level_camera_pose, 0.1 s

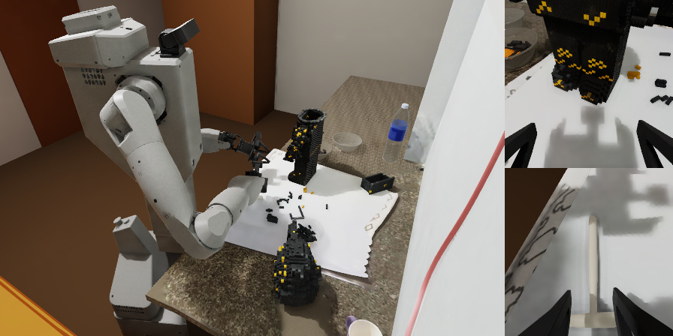R 23 909 1175, 10 70 71, 99 2 -15, 37. L 76 843 1334, 92 38 -6, -7 2 -100, 89. Camera 964, 0 56 83, 100 0 0
R506727544510570571599502485037 L519711584592538494493502400089

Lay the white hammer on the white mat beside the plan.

R506728544510570571599501485038
